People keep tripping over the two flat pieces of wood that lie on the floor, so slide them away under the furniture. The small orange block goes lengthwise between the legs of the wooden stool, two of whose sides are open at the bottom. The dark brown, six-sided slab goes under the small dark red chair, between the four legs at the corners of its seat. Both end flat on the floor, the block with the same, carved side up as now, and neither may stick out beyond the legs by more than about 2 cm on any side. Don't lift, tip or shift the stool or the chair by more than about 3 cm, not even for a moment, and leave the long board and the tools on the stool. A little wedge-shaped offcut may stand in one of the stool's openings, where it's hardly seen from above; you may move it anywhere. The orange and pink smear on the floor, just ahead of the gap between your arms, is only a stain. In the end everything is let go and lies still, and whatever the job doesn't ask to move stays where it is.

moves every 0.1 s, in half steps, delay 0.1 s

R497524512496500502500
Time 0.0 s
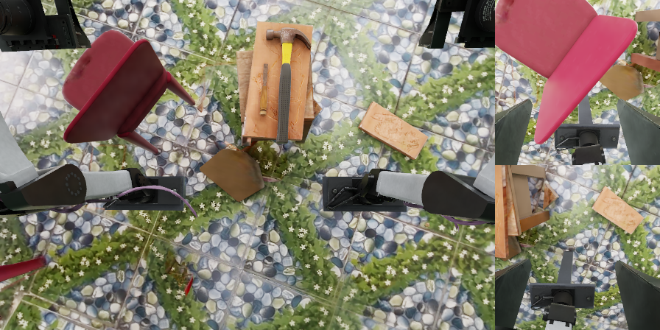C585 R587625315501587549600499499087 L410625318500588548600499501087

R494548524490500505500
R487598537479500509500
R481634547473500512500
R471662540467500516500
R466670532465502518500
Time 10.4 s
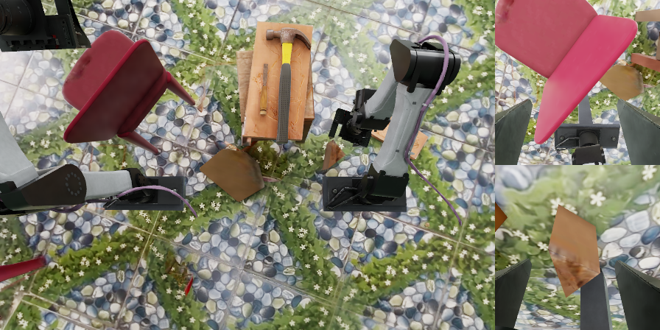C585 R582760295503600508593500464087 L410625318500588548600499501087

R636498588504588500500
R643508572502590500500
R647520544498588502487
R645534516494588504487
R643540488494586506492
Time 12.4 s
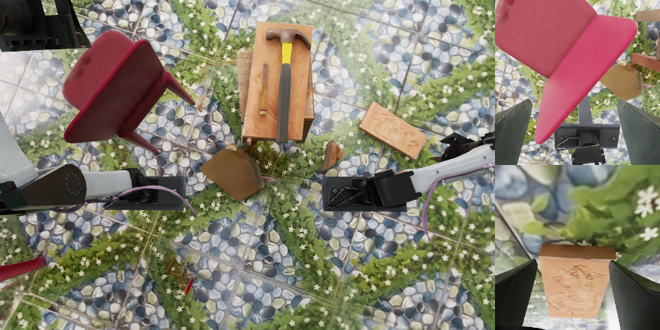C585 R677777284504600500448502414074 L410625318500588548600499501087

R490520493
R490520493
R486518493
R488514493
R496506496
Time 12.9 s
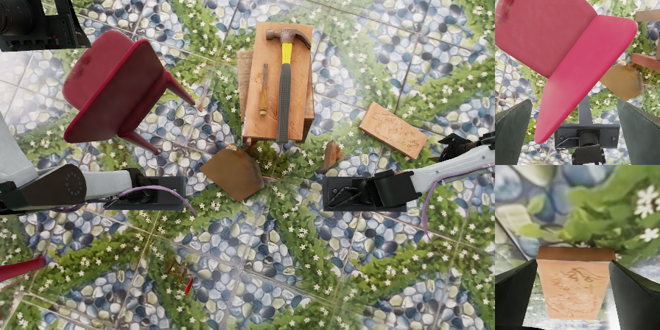C585 R676779284502600499448501415074 L410625318500588548600499501087

hold
R504498498
hold
hold
hold
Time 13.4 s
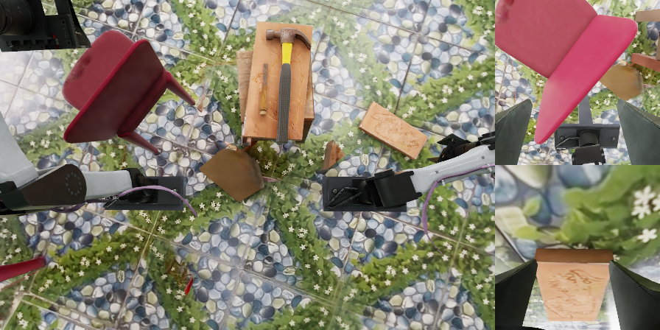C585 R675779284502600498447500415074 L410625318500588548600499501087

hold
R500518500
R502538502
R494550504
R484554505
R487526521502496500500
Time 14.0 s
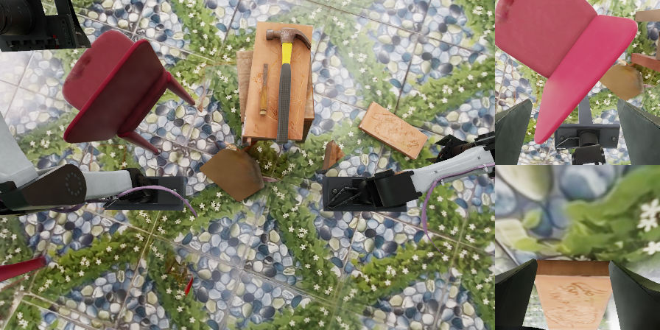C585 R676785284503600498447500415074 L410625318500588548600499501087

R496498536502496494500
R495478546505496492500
R485472545504496494500
R481468545502496496500
R497460550504494494500
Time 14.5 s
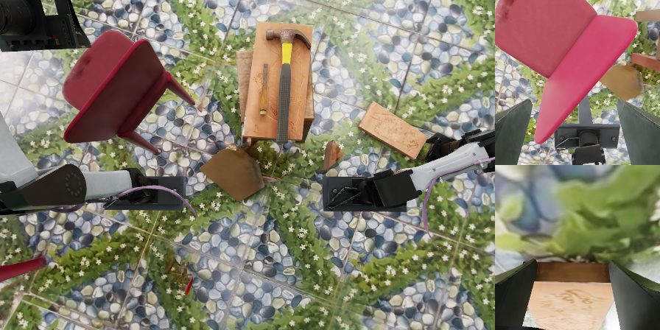C585 R669789287501600497449498414074 L410625318500588548600499501087

R493460566506490494500
R485464575508486497500
R470468582508482499500
R460470587510480501500
R452470587510478501500
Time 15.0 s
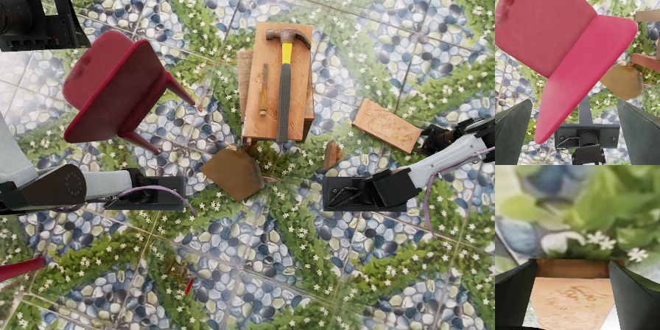C585 R664788295502600496455497411074 L410625318500588548600499501087

R448470589510478503500
R442470586512478503500
R440468584512478503500
R432468580512480505500
R432468578512480505500
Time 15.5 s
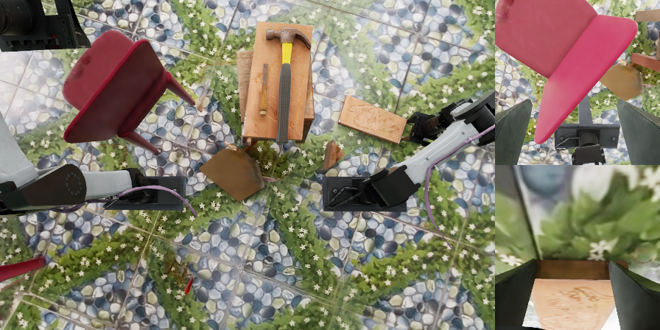C585 R652789307502600496469497405074 L410625318500588548600499501087

R429470575512480505500
R427470573514480507500
R425468567514482507500
R423468563512482507500
R434474552511486509500
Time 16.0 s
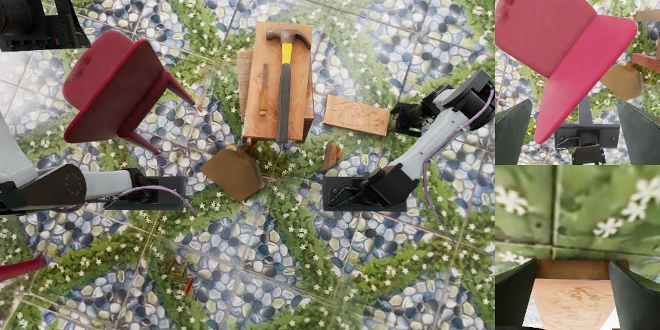C585 R637789316500600497482497402074 L410625318500588548600499501087

R445478542509488509500
R464490522507496509500
R474504504505500508500
R478504502505502508500
R478502502505500508500
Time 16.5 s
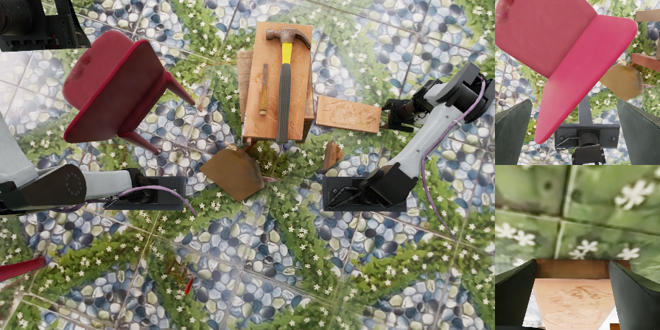C585 R631789320498600497487497401074 L410625318500588548600499501087

R478502500503500508500
R478502500503500508500
R478502500503500508500
R478502500505500508500
R480502501503500508500
R480502497501500508500
R484502497
R490502495
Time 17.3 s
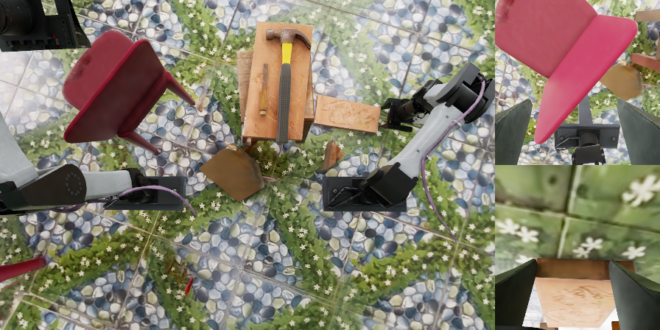C585 R629789321496600500486500401074 L410625318500588548600499501087

R492502495
R496502496
R498502496
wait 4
R488500505500492498500
R475500510500486498500
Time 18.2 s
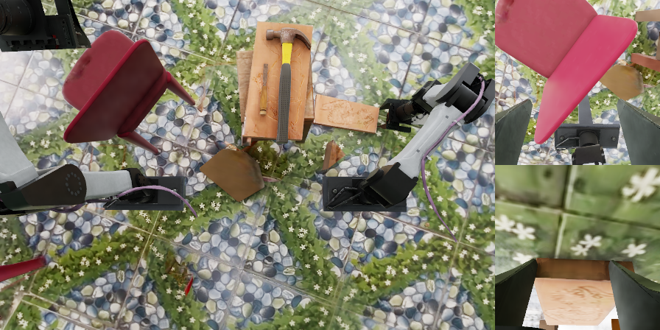C585 R628789320494600500486500401074 L410625318500588548600499501087

R463500519500476500500
R458498529502470500500
R458496533504472498500
R456496531504478498500
R454494529502486500500
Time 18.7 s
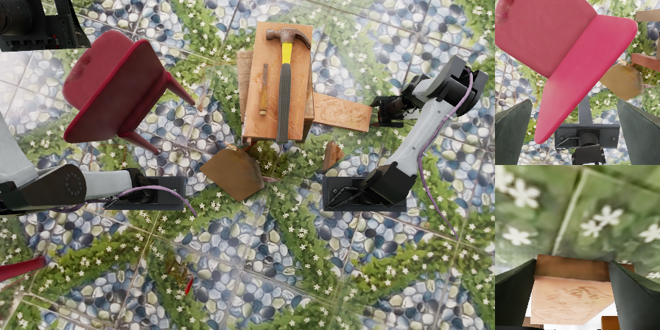C585 R618790323493600498500498400074 L410625318500588548600499501087

R454494529502492500500
R464492528
R470492524
R488490523506504498500
R492488524506504500500
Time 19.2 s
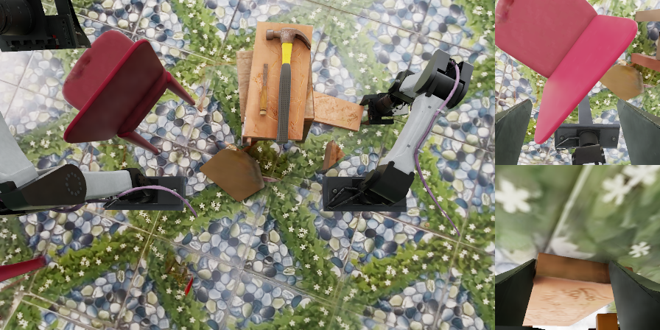C585 R610790324494600495506496400074 L410625318500588548600499501087

R492486526508502503500
R492486528508502503500
R492486528508502503500
R492486526508502503500
R492486526508502503500
R492486526508502505500
R492486526508502505500
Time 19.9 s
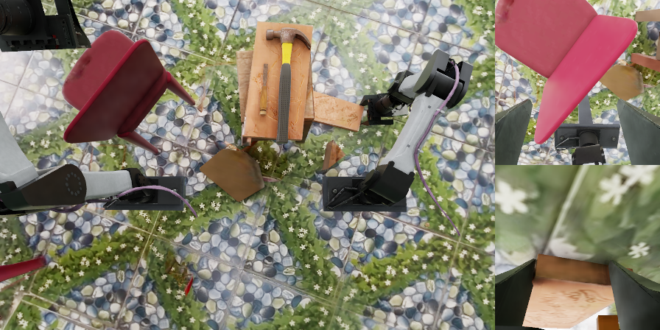C585 R610791324495600496506496400074 L410625318500588548600499501087

R492486528508502505500
R492486526506502504500
R494486526506502504500
R494486528508502503500
R505452546512502501500
R516416561514502499500
R494386592516506501500
R473368622520512499500
R433390634518518501500
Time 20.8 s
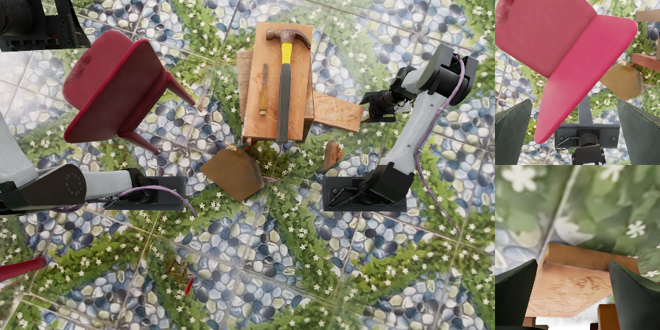C585 R610782327497600495505495400074 L410625318500588548600499501087

R385418628515524511500
R342456611513528521460
R313480601512530529460
R311494595510530529460
R368514577503532512479
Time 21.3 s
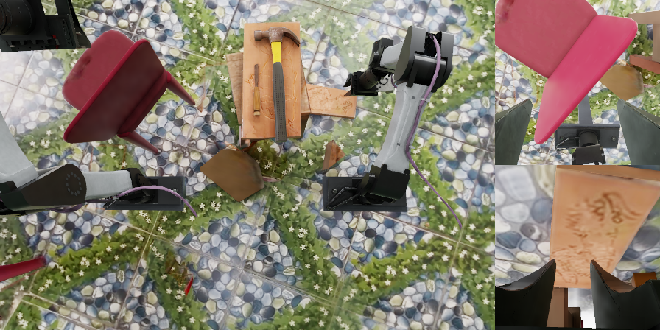C585 R584771346494600500498500400031 L410625318500588548600499501087

R422538555500532502488
R447552538496528496500
R478552529496520494500
R498544528501514492500
R518528525503508490500
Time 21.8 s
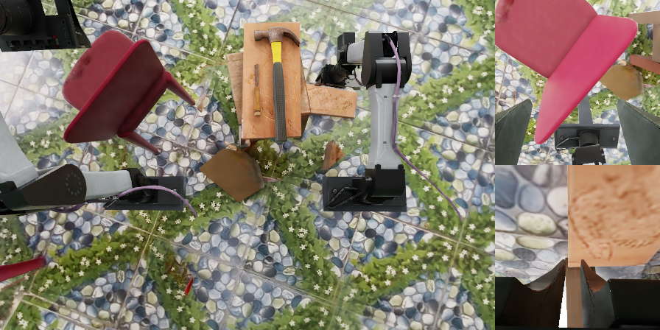C585 R562778354488599500485498401015 L410625318500588548600499501087

R531516518503506490500
R533510516503502490500
R531508512503500490500
R531508512503500490500
R531510510501500490500
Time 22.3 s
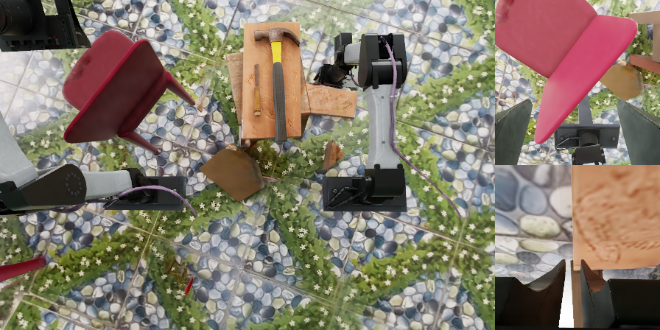C585 R561779356487599501482498402015 L410625318500588548600499501087

R530508508501500490500
R524508504501498492500
R522504502501498492500
R516502501
R508502501
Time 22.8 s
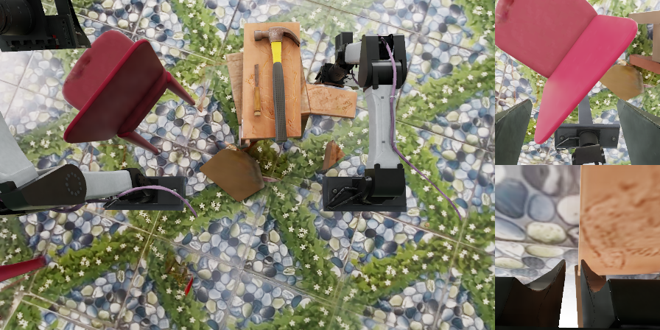C585 R563780357490600501481499402015 L410625318500588548600499501087

R502500500
hold
hold
hold
R483500513504498500500
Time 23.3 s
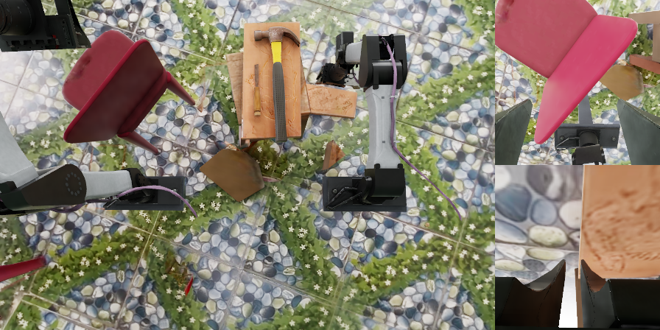C585 R564780357492600501482500402015 L410625318500588548600499501087

R468498526510498499500
R457502537516496497500
R447506540518492497500
R449514535520492495500
R460520525522494496500
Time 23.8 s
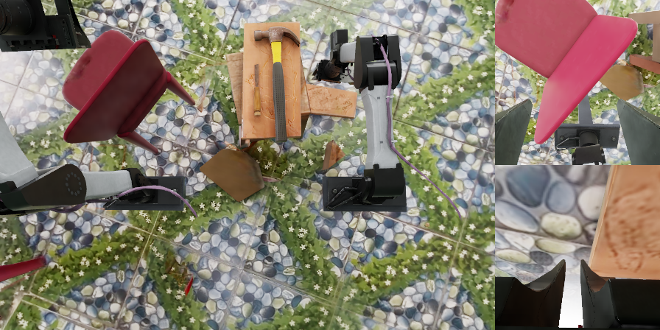C585 R559781363493599509487508401015 L410625318500588548600499501087

R475528512516496495500
R482536495508498497500
R490544473
R490542469
R491502485504500500500
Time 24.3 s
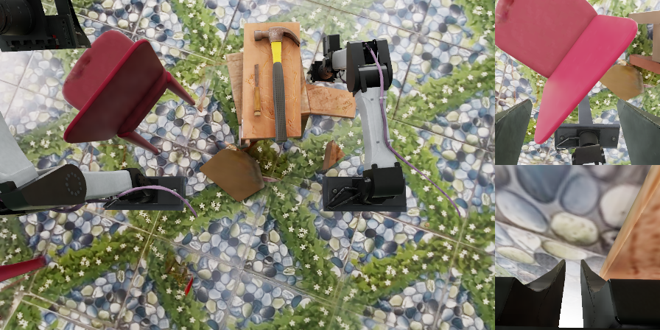C585 R556787366495598520490519402015 L410625318500588548600499501087

R490468495508500501500
R491464487
R490454497508500501500
R490454499508500501500
R491462491506500500500
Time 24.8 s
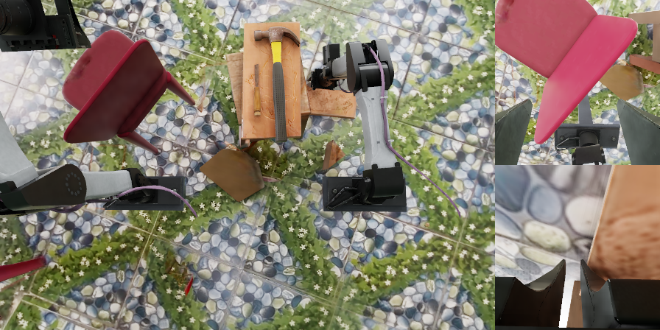C585 R557788359495598521490520403015 L410625318500588548600499501087

R491468485
R493472479
R493470479
R493468481504500502500
R492494473500500502500
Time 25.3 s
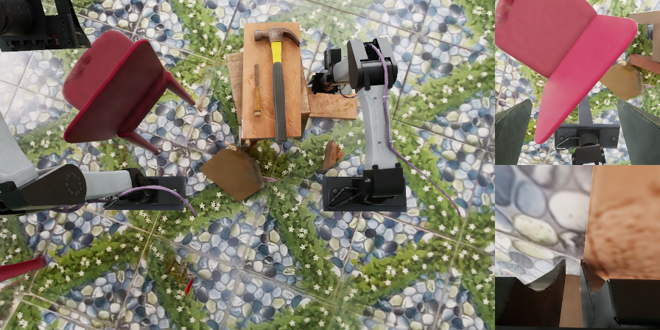C585 R557786355495597522490522403015 L410625318500588548600499501087

R492520465494498502500
R492518471494498502500
R492516473494498502500
R492516471494498502500
R492514471494498502500
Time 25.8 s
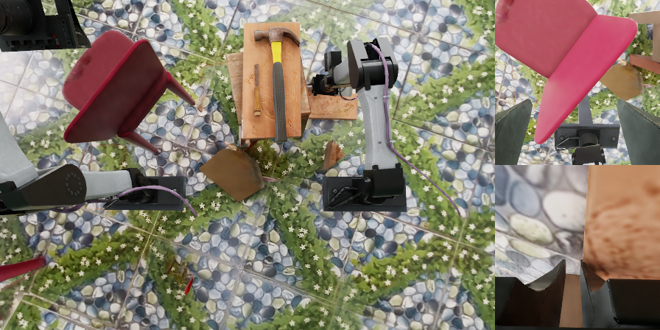C585 R557786354495597523490523403014 L410625318500588548600499501087

R492516471494498502500
R492516471494498502500
R492514471494498502500
R492512475494498502500
R491508479
R493504483
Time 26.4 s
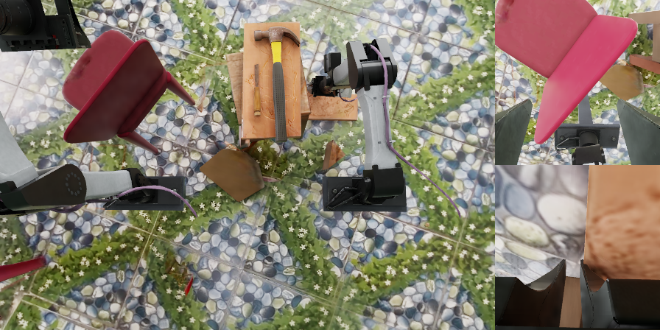C585 R557788353495597523490523403014 L410625318500588548600499501087

R495502488
R498500496
R500498504
R500496504
R500496504
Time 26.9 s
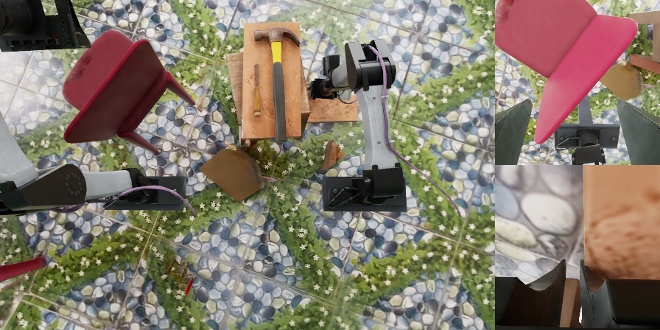C585 R557789350495598521491520403014 L410625318500588548600499501087

R500496504
R500496504
R500498504
R500498504
R502496506
R502496506
R505464540506502500500
R511430573510502501500
R540402587512500499500
R567376607516498497500
R606376598516494495540
R629390573513490493540
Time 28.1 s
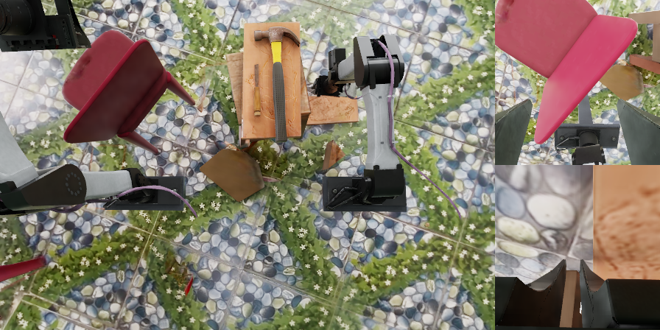C585 R562782350495599513490512401023 L410625318500588548600499501087

R638420534507486492534
R638442504500482494513
R634460481496480496507
R632466473496480498500
R634472477502480498500
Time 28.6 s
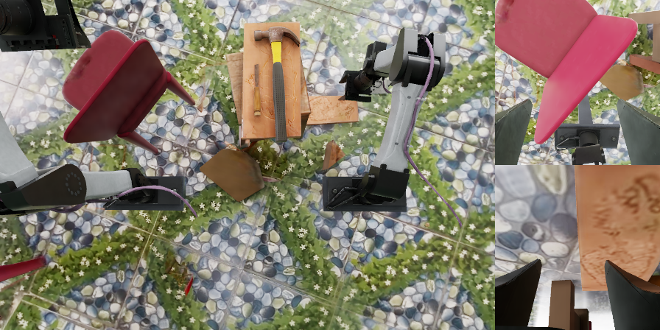C585 R588775343495600501494501400065 L410625318500588548600499501087

R636478481504480498500
R623494488508480499500
R609514490508482499500
R573530493508484499500
R545538493504488498500
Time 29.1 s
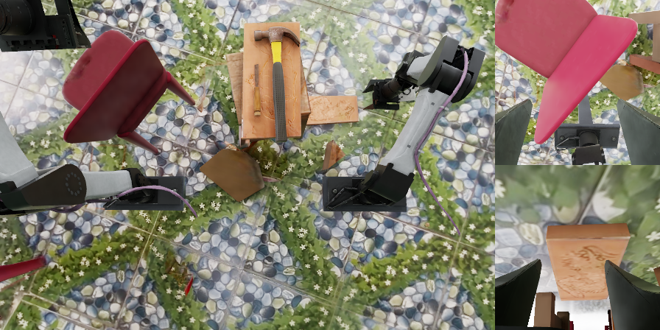C585 R610776334493600497501497400065 L410625318500588548600499501087

R528522508506492496500
R524504524508494497500
R526492532510496495500
R524490534510498495500
R522492528508500495500
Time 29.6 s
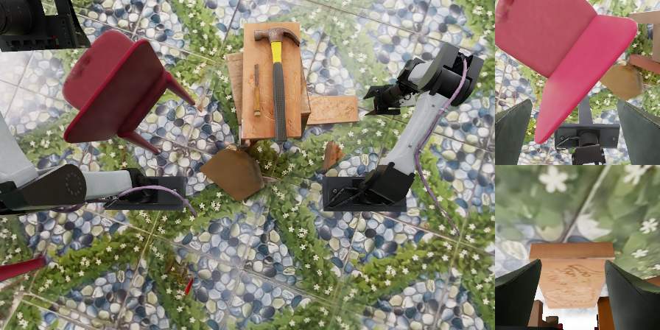C585 R612781330491599495505496400065 L410625318500588548600499501087

R522492528508500495500
R518492523508500495500
R513494515506500496500
R509494509
R508494507
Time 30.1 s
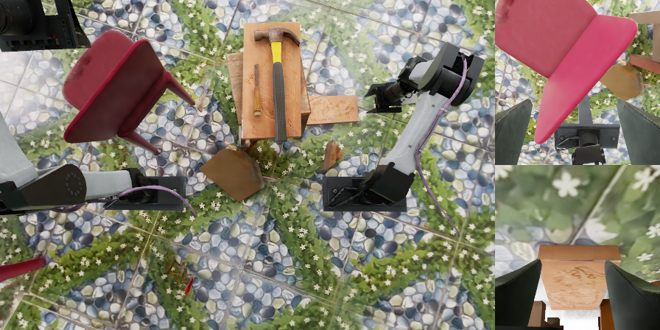C585 R613780333493600498506498400065 L410625318500588548600499501087

R508494507
R506494506
R504494506
R504494506
R504494504
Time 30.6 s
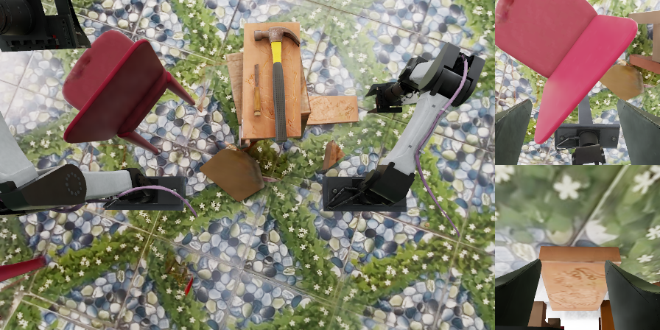C585 R614780333493600498505499400065 L410625318500588548600499501087

R504494504
R504496504
R502496504
R502496504
R502496504
R502496504
R502496504
R502496504
R502496504
R502496502
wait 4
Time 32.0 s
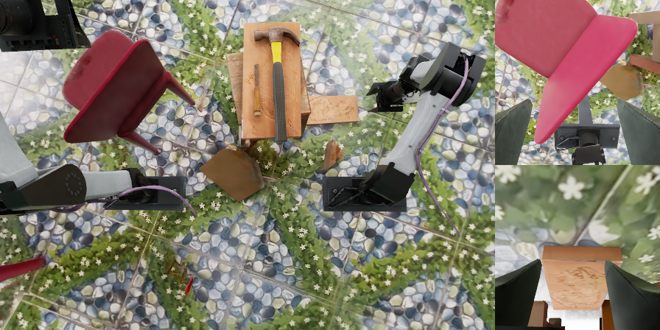C585 R614780334493600499505499400065 L410625318500588548600499501087

hold
R498502498
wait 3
R501520492
R503538486
R497550486
R485562479
R460564469492498505500
R440558466490496505500
R448526492498496502500
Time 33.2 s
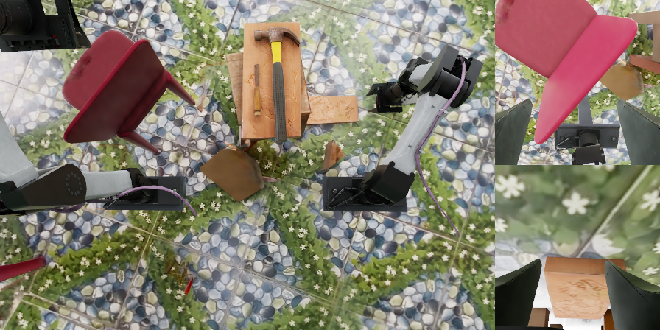C585 R615784334495600502505502400065 L410625318500588548600499501087

R453498515502498500500
R446496500
R448494500
R442494504500504502500
R434498499498504504500
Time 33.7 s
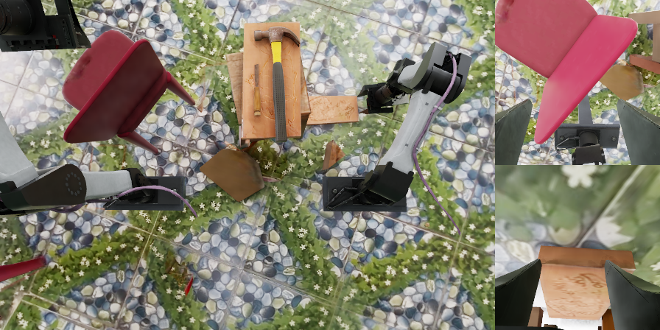C585 R607785334495600502508503400065 L410625318500588548600499501087

R418502494498504506500
R414502494498506506500
R410502496497506508500
R410502496497504508500
R410502496498504506500
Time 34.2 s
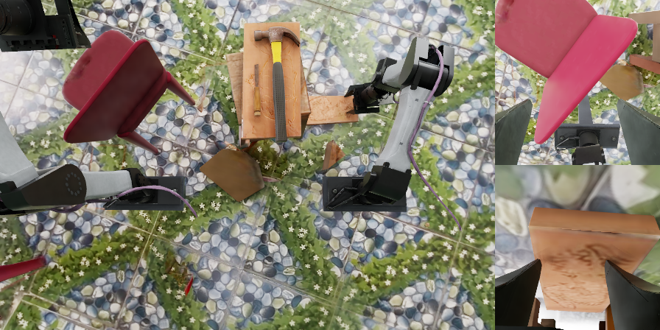C585 R593785334493600502510503401065 L410625318500588548600499501087

R410502496498504506500
R408502496498502506500
R410502496498502506500
R412500494496502506500
R412502492496502506500
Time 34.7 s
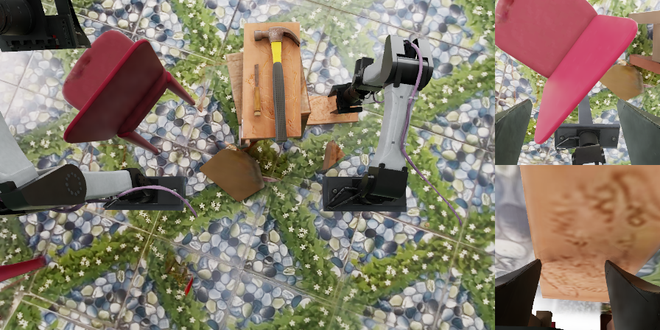C585 R576785334491600502513503401065 L410625318500588548600499501087

R414502494498502506500
R414502494498502506500
R415504486496504506500
R413506482494504506500
R416510474494504504500
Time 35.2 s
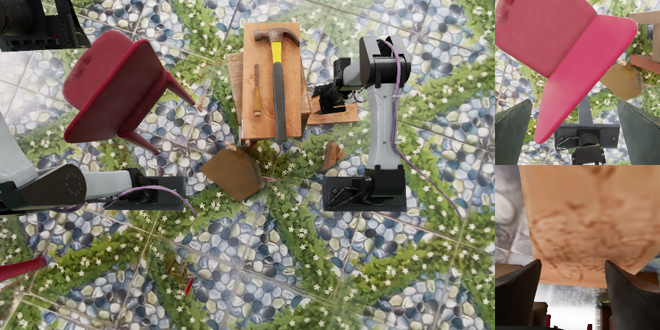C585 R560784334488599501517503401065 L410625318500588548600499501087

R420514470492504503500
R432514467492506503500
R446514468492506503500
R476526470492510501500
R500536472490512499500
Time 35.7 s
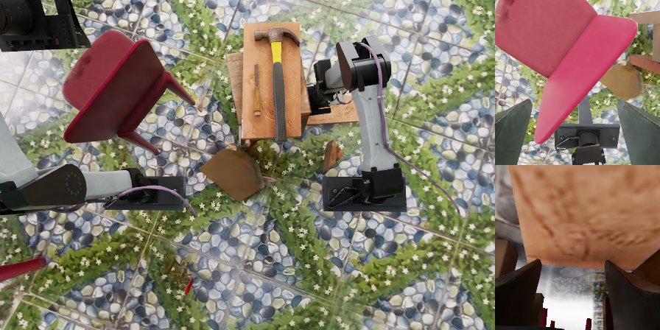C585 R546784332486599501518503402065 L410625318500588548600499501087

R508536472490510499500
R506536470490508499500
R504534468490506499500
R504532468490506499500
R504532468490504499500
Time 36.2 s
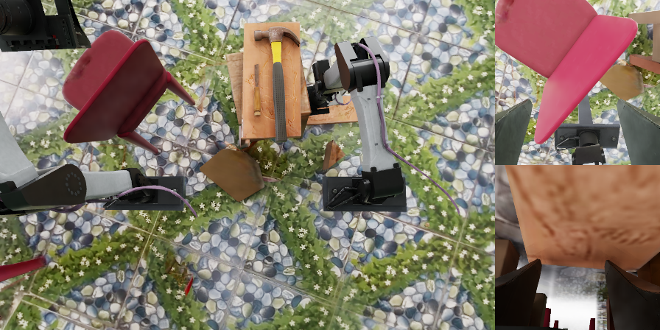C585 R545785333486599501516503401065 L410625318500588548600499501087

R504532468490504499500
R504530470492504497500
R504530470492504495500
R506528470492502495500
R506528470492502495500
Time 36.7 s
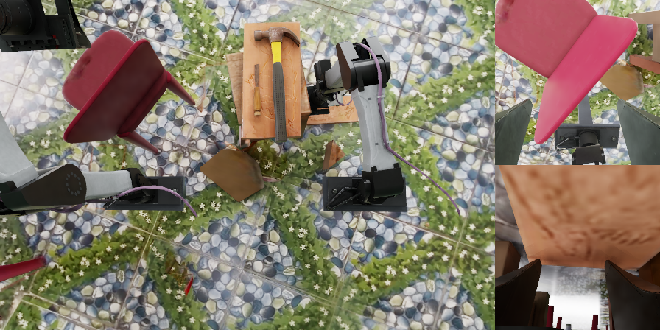C585 R545785333484599500514502401066 L410625318500588548600499501087

R506528470494502496500
R506528470494500494500
R506528470494500494500
R506528470494500494500
R506528470494500494500
R506528470494500494500
R500500500500500500500
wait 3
R507468519506500498500
R515436541510500499500
R551416546510500497500
R582404560514500497500
R617420544513498493500
R637442520507496488500
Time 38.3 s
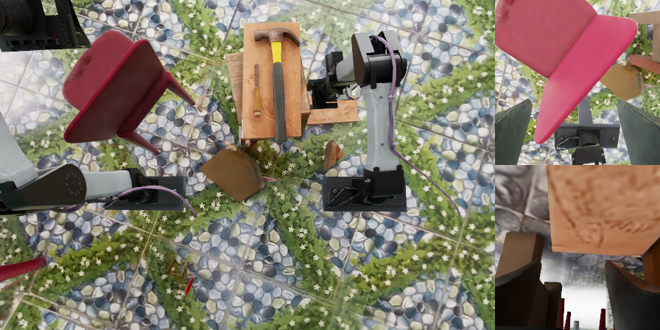C585 R554775339483599504509506401066 L410625318500588548600499501087

R647466494499494486500
R649480484497492482500
R652488482497492480500
R651492484499492480500
R655500493500492478500
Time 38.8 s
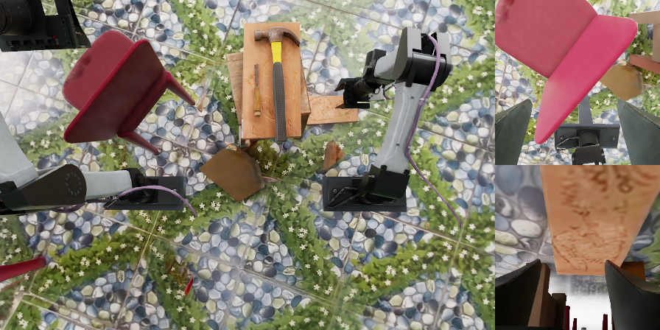C585 R583772335489599501503502400066 L410625318500588548600499501087

R655508495500492478500
R633534487497490480500
R604562471493490483500
R555580460489490489500
R525582464488490493500
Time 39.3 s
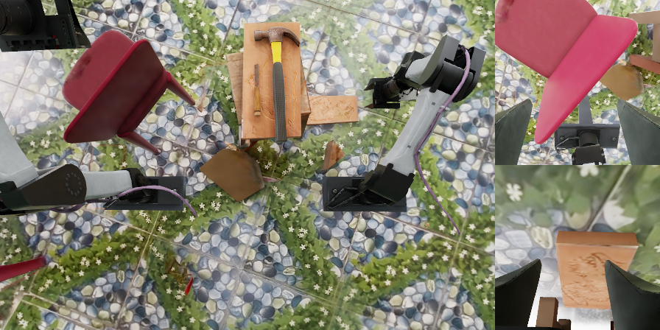C585 R611777336499600504501504400066 L410625318500588548600499501087

R508564476492490493500
R501548488496492494500
R502528494496494494500
R504514498498494494500
R506508498498494494500
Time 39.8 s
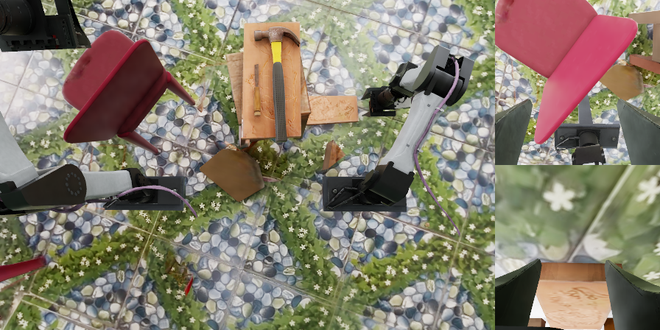C585 R612787332499600501503501400066 L410625318500588548600499501087

R504506496496494494500
R504506496496494496500
R504506496496494496500
R502506494498496496500
R499506492
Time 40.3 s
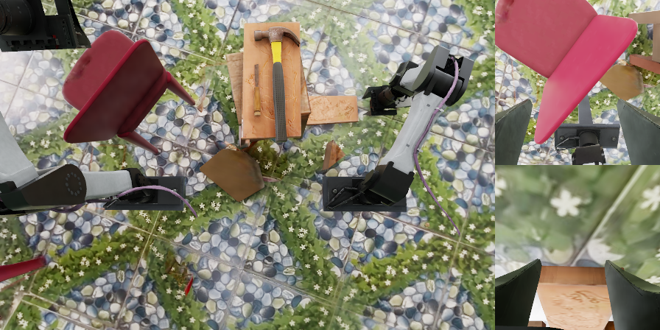C585 R613788333501600501504501400066 L410625318500588548600499501087

R497504490
R495504492
R494502494
R494502494
R494502496
R494500496
